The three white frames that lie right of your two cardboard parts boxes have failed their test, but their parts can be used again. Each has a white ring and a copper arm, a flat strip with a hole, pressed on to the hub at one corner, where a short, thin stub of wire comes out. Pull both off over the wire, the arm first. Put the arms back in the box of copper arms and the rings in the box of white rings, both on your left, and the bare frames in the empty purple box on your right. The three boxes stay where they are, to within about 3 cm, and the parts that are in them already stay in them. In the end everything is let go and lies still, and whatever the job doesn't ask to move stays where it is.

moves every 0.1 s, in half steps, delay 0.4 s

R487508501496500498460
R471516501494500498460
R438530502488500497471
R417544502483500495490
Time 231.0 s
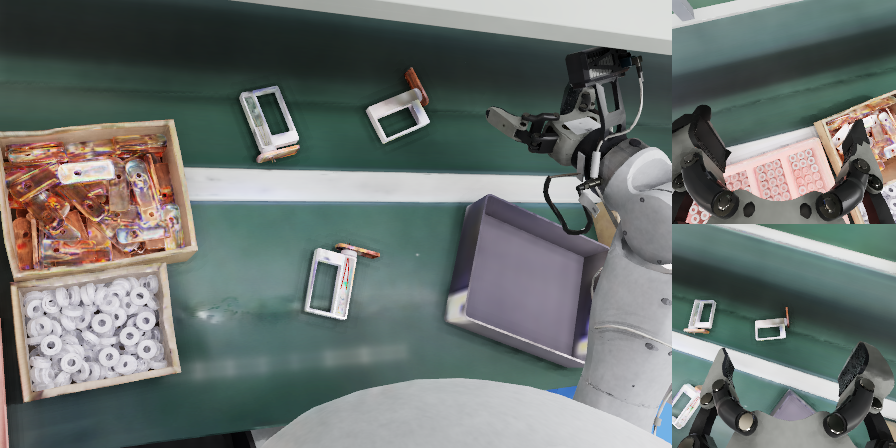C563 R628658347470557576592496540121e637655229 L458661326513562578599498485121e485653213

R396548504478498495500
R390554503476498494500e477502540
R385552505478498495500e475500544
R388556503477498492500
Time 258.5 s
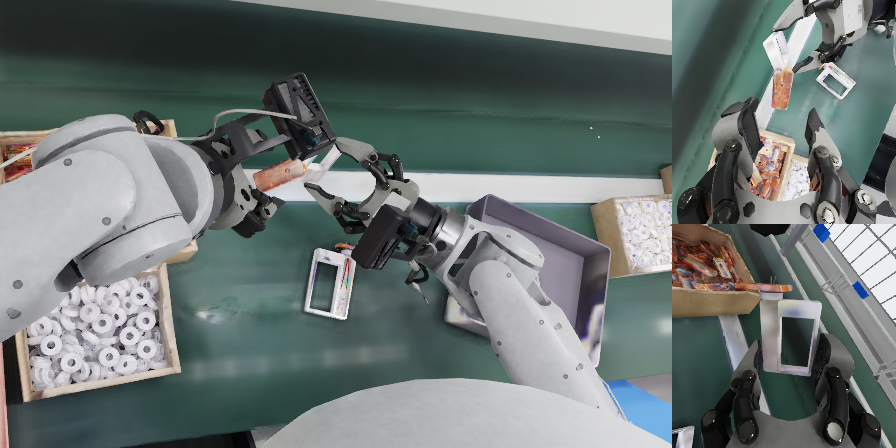C563 R564673321413510548530435569058e651649220 L547660309562570536550500413045e446629237

hold
hold
hold
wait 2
L504506502496498498500
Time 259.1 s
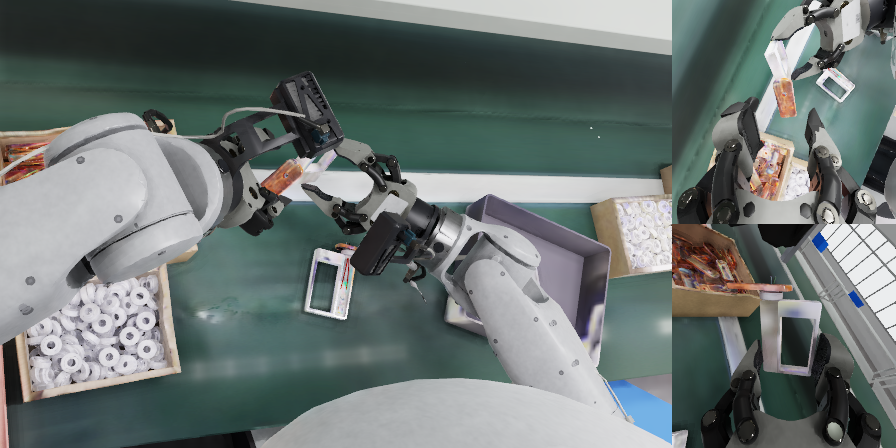C563 R564673321412510547529434569058e651649221 L548660309562570536550500413045e447629239

L508512506493494497500
L518522510491490496500
L524528510489490495500
L523530508491494496500
L520526509494496498500
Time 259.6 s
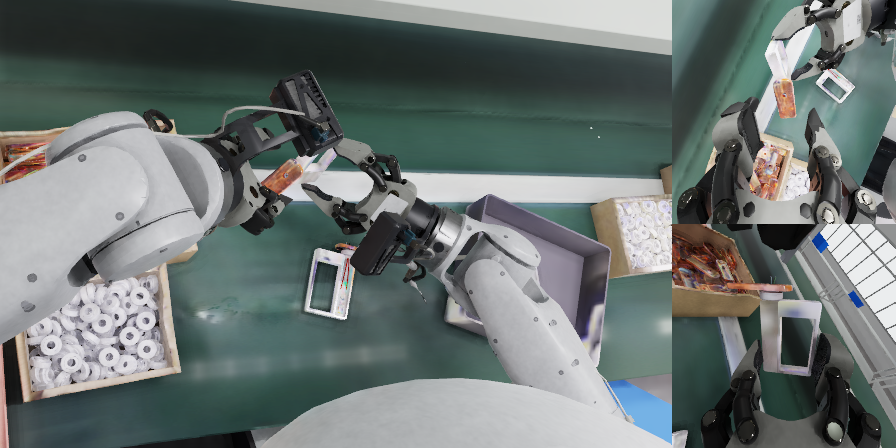C563 R564673321412510547529434569058e651649221 L549661310562570536552497415045e448630239

L513516505
L508508501
L504504502500500500460
L502502501500500500460
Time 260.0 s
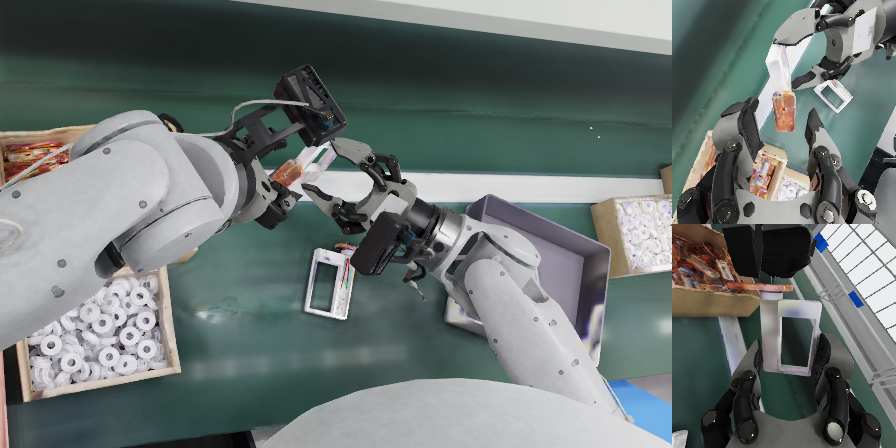C563 R564673321412510547529434569058e651649221 L553667312562570535557491418045e452633241

L500500500500500500468
L501500498500500500478
L500500500500500500478
L500500500500500500478
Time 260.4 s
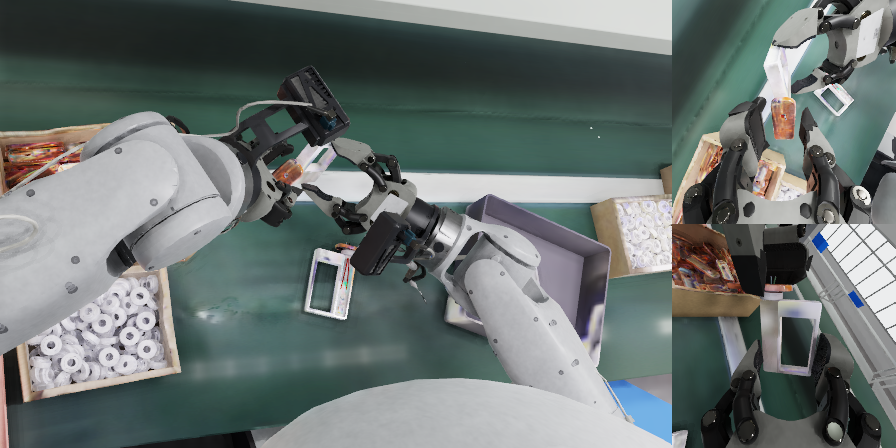C563 R564673321412510547529433569058e651649221 L554668313562570535557490418022e453634241

L499498497
L495494496
L486484492
L481478488
L479478489
L481480490
L487488495
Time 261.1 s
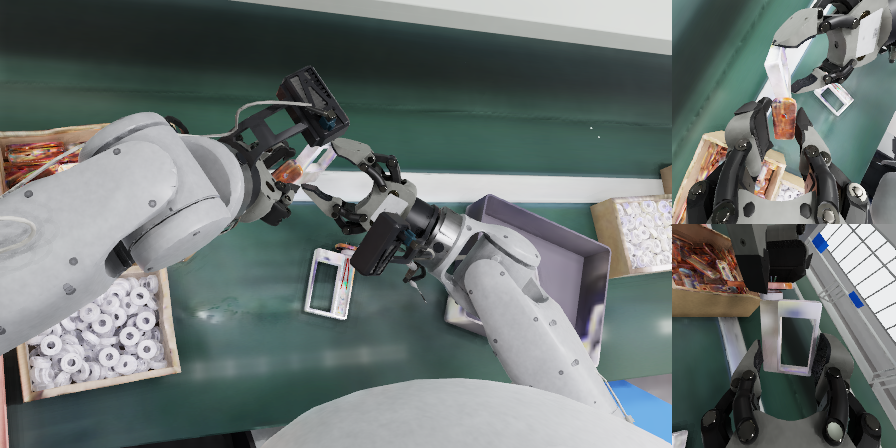C563 R564673321412510547529433569058e651649221 L553666312562570535557490418022e452633241

L496496498
hold
hold
L483510499497498507490
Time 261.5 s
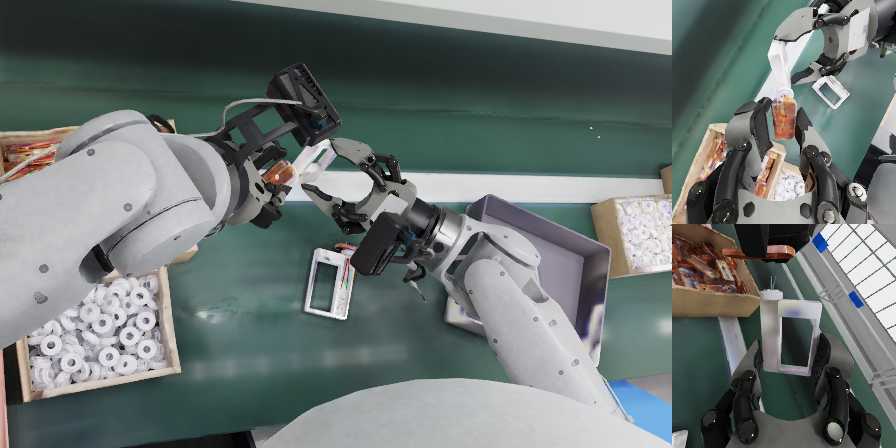C563 R564673321412510547529433569058e651649221 L549662310562570535557491418022e449631239

L466518499492498514490
L434536502486496527490
L409552505481492535490
L400566505479492539490
L402576506481492540490
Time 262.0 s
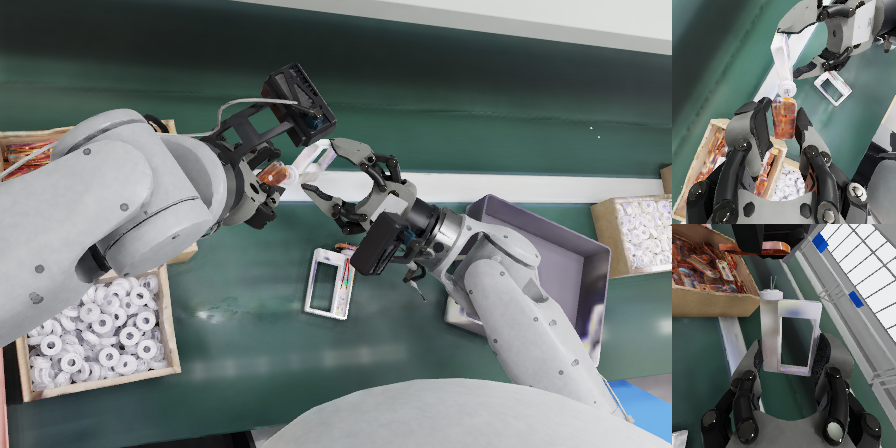C563 R564673321412510547529433569058e651649221 L546664310558574533558491419022e449630240

L413582506484494532490
L424584505487496525490
L445574503492496514490
L463564500498498506490
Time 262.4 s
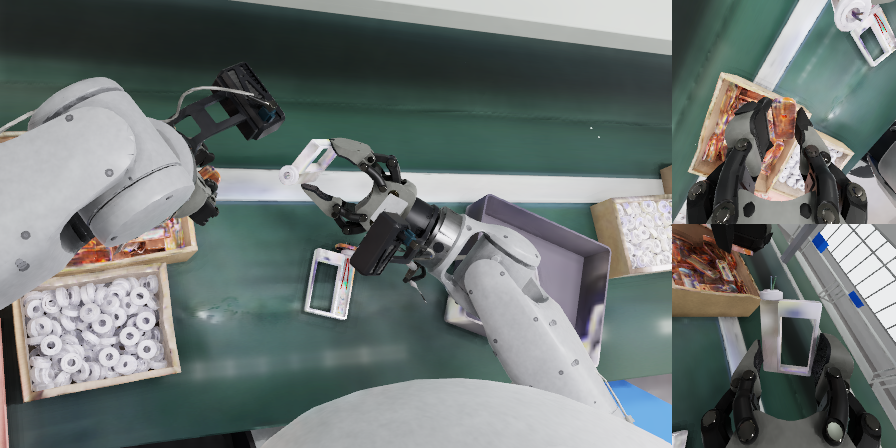C563 R564673321412510547529433569058e651649221 L527678310533591523564496423022e447627242

L481544498499500502520e492494499
L491528496497500501520e494490504
L495508502499500502516
L496502500
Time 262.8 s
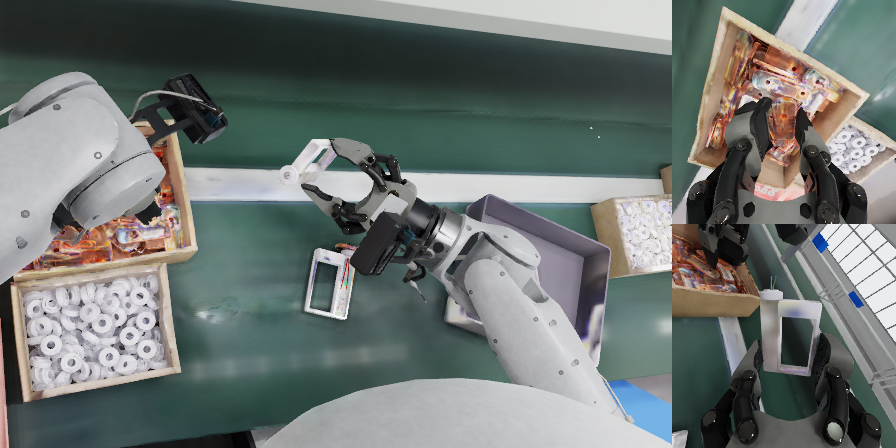C563 R564673321412510547529433569058e651649221 L516693311523595519566500425022e447627242

hold
hold
L502484501
L506470501
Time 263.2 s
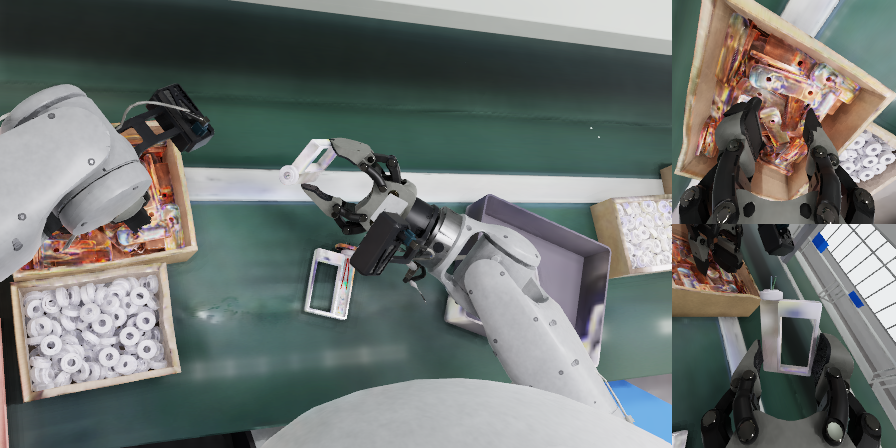C563 R564673321412510547529433569058e651649221 L514696311522596518566499425040e446626242

L528438501503498493500
L541414500506496485500
L564402499512494472500
L578402496514492462500
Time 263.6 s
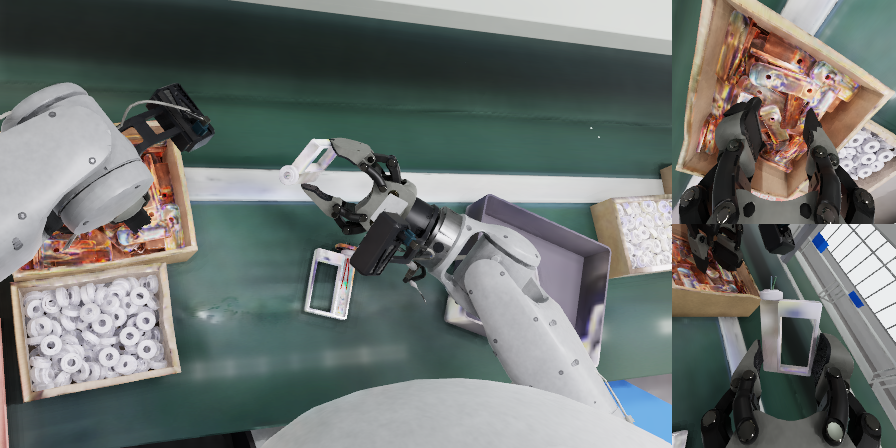C563 R564673321412510547529433569058e651649221 L515694310522596518566499425040e446626242

L589410490512492455500e493504480
L593414492512490451500e499514476
L585438495510492461500
L578460496506494470500
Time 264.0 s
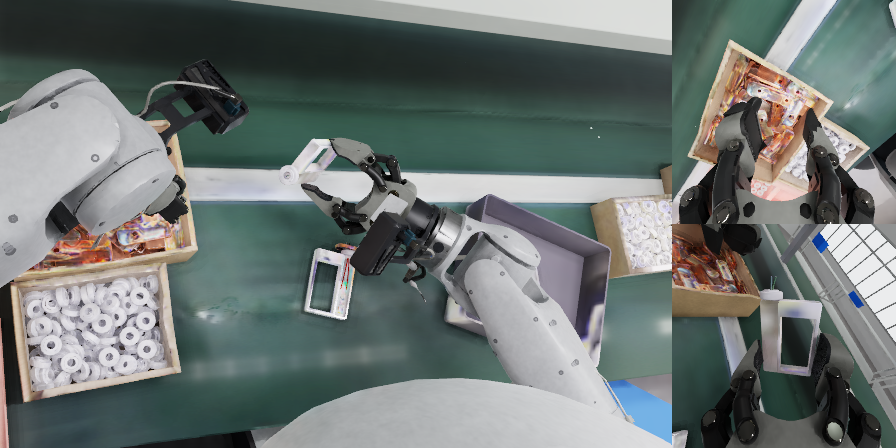C563 R564673321412510547529433569058e651649221 L527675310538589525569491428040e445625241

L555482499503498482500
L532498503502500494500
L512504503
L506500501
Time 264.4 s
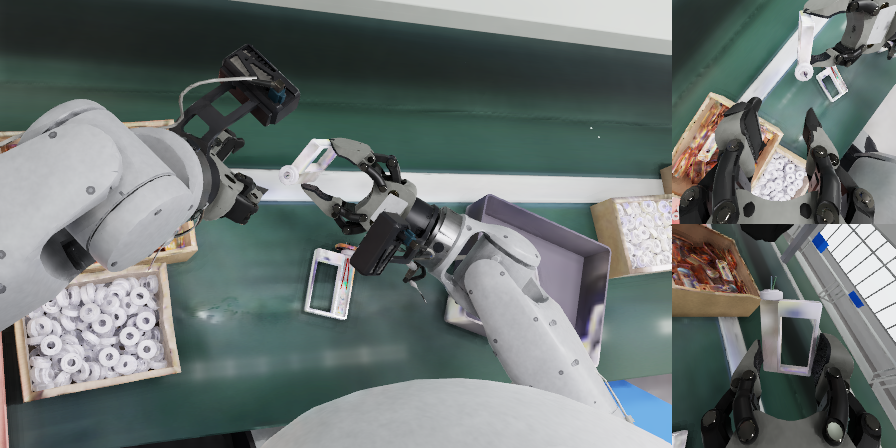C563 R564673321412510547529433569058e651649221 L545661309560572535568476431040e446628239

hold
hold
hold
hold
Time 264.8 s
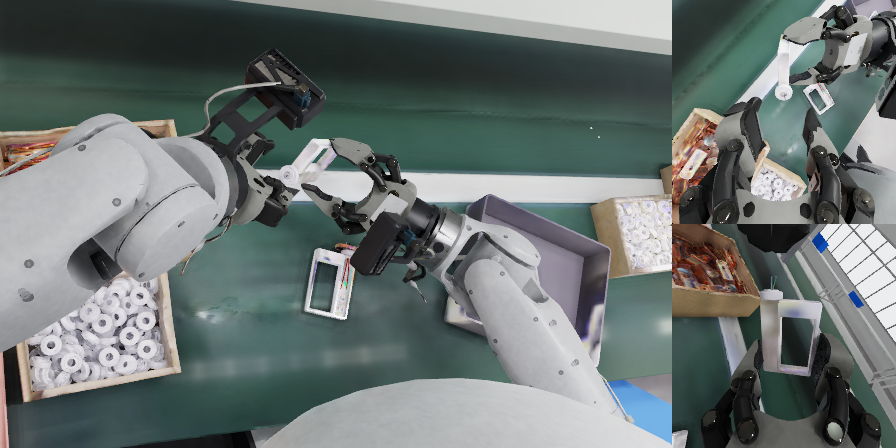C563 R564673321412510547529433569058e651649221 L549661310562570535568475431040e449631239

L505506504
L510512507
L519520510
L524526515
L525526513500502500500
L521524511
L514514508
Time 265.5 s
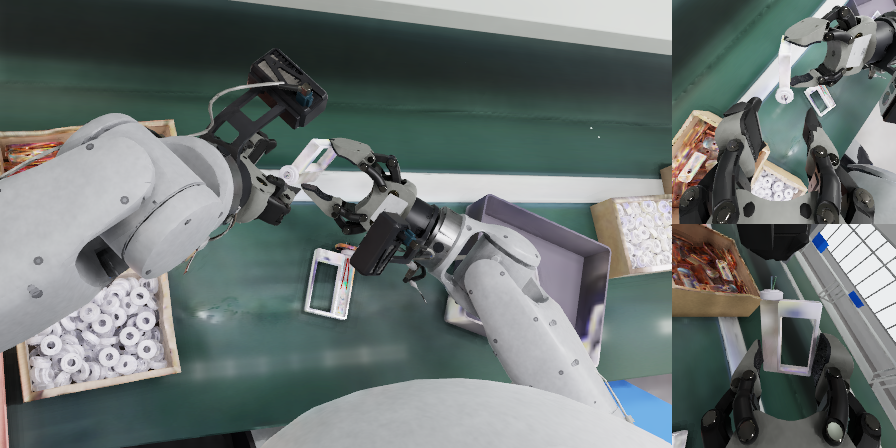C563 R564673321412510547529433569058e651649221 L551663311561571536568476431040e450632240

L507508503
L504502502500502500460
L502500501500502500460
L502498501500500500473
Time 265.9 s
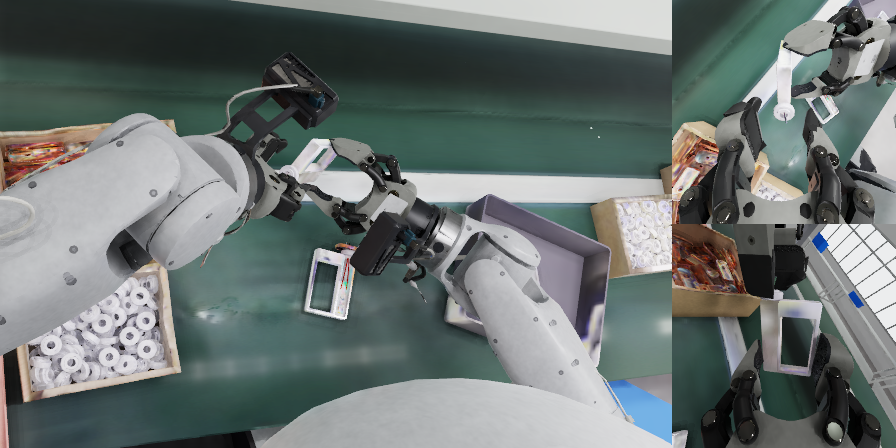C563 R564673321412510547529433569058e651649221 L555668313561571535568476431040e454634242

L500500500500500500482
L500498500500500500482
L500498500500500500482
L498496499
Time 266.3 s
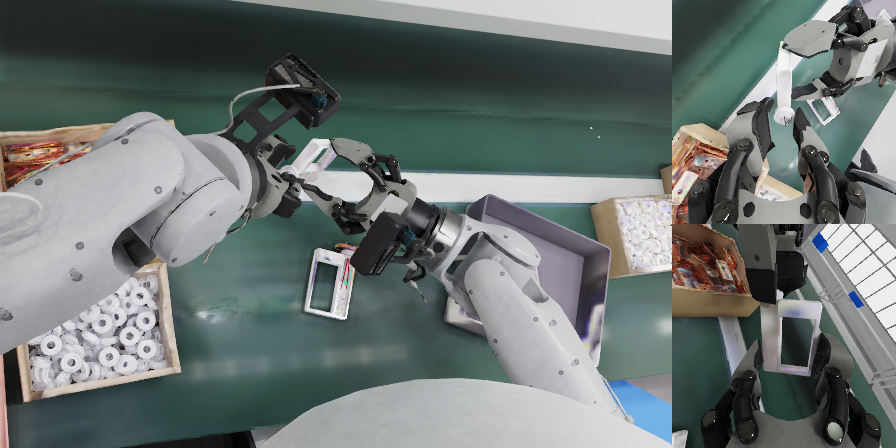C563 R564673321412510547529433569058e651649221 L555668314561571535567476430019e454634243

L497494497
L488484493
L481476488
L479476489
L481480490
L488490493
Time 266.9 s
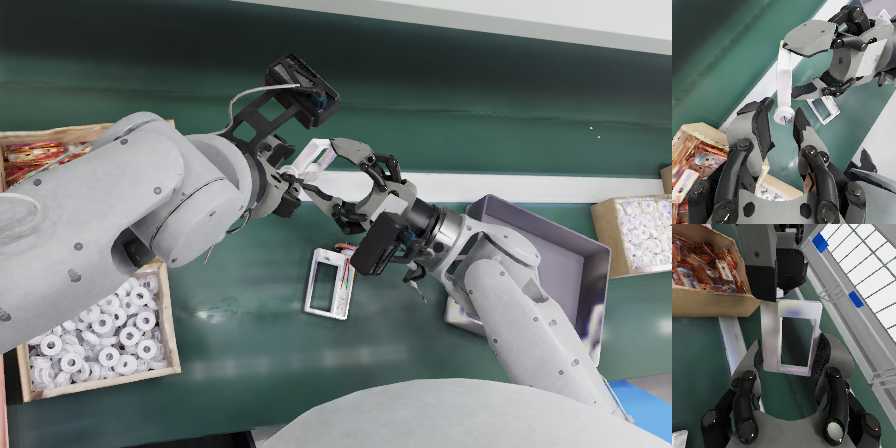C563 R564673321412510547529433569058e651649221 L554667313561571535567476430019e453633242

L495498496
hold
hold
hold
